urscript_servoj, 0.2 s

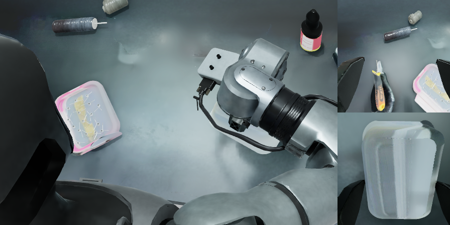R joints -53 -46 43 -21 -7 85 69, 248 -138 52, 7 16 -99, 88 -47 -1, 77. L joints -21 54 38 -24 -5 82 -66, 285 295 182, 75 -26 -61, -30 -95 4, 82. Camera -17 -195 715, 34 27 -90, 14 -96 -23
servoj([-0.9199, -0.7990, 0.7576, -0.3751, -0.1285, 1.4911, 1.2077]) # right
rq_move(16) # right
servoj([-0.3679, 0.9472, 0.6562, -0.4196, -0.0810, 1.4386, -1.1588]) # left
rq_move(0) # left

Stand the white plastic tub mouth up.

servoj([-0.8935, -0.8455, 0.7178, -0.5369, -0.1424, 1.5274, 1.1961]) # right
rq_move(70) # right
servoj([-0.3828, 0.9328, 0.6325, -0.4115, -0.1151, 1.4644, -1.1865]) # left
rq_move(128) # left
